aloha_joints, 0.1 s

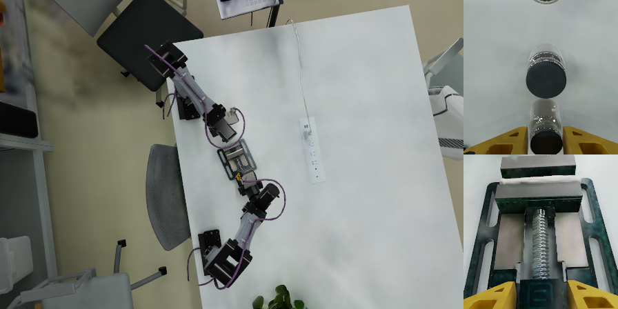R joints 42 100 43 0 -47 -48, 182 -28 47, -21 79 -58, 97 24 -2, 29. L joints -57 76 38 -54 0 -71, 97 198 37, -1 1 -100, 25 -97 -2, 18. Camera 127 -18 1262, 1 7 -100, 99 -17 0
[-1.001, 1.318, 0.665, -0.937, 0.002, -1.245, 0.19, 0.725, 1.753, 0.744, 0.006, -0.816, -0.834, 0.31]

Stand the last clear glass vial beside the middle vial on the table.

[-1.001, 1.318, 0.665, -0.937, 0.002, -1.245, 0.45, 0.725, 1.752, 0.744, 0.005, -0.816, -0.833, 0.49]
